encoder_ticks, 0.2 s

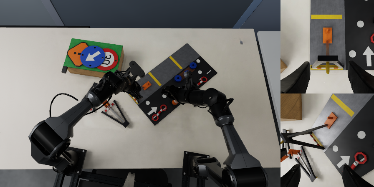R joints 11 81 -54 37 55 3, 298 -143 175, 30 59 -75, -13 -76 -64, 58. L joints -32 105 -81 -8 47 13, 338 10 164, 30 -35 -89, -74 -67 1, 54. Camera 43 -14 970, 30 0 -95, 4 -100 1
2176,2968,1434,2468,2669,2077,58,1680,3237,1123,1955,2583,2198,54

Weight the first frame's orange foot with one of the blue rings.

2156,3030,1380,2462,2685,1933,58,1684,3197,1116,1989,2645,2069,54
